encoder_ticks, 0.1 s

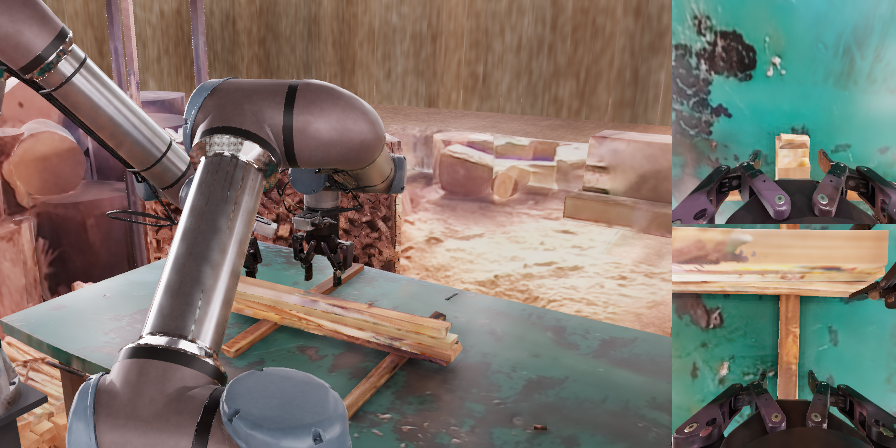R joints 113 -38 60 -111 -90 20, 681 125 29, 0 0 -100, -7 100 0, 67. L joints 68 -73 121 -142 -99 65, 503 209 38, 1 -17 -99, 100 6 0, 88. Camera -405 -634 570, 79 53 -30, 55 -83 0
3334,1617,2728,783,1027,2276,67,2824,1222,3425,429,926,2788,88

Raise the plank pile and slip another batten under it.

3334,1602,2713,814,1027,2275,87,2829,1190,3413,467,927,2792,87
